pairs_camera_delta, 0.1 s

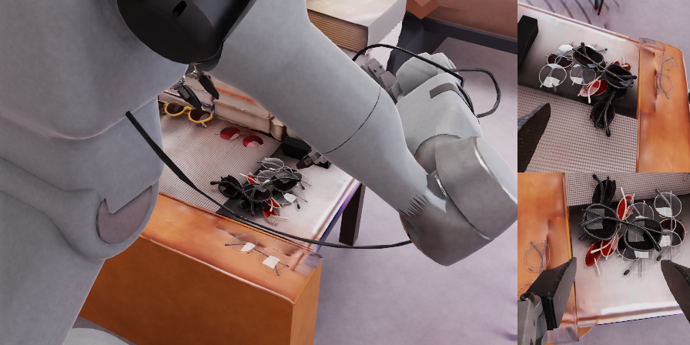R 99 -29 1148, -52 39 76, 59 -48 65, 69. L -101 -142 1240, 63 77 9, -27 32 -91, 100. Camera 864, 1 -78 -63

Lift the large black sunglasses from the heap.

R: position x=-25 y=+0 z=+17 rotation rx=+2.6 ry=-8.3 rz=-18.3 grip=-1 | L: position x=+0 y=+0 z=+0
